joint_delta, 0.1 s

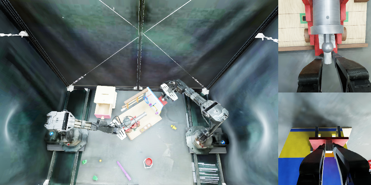R joints -56 8 11 17 70 83, 280 -197 139, -15 22 -96, -81 -59 -1, 12. L joints 2 4 38 22 32 -52, 59 109 51, 21 -29 -93, -80 -60 1, 14. Camera -209 9 1248, 44 -1 -90, 2 -100 2

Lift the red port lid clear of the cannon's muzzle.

R495540542505431476497 L500499507499499505496
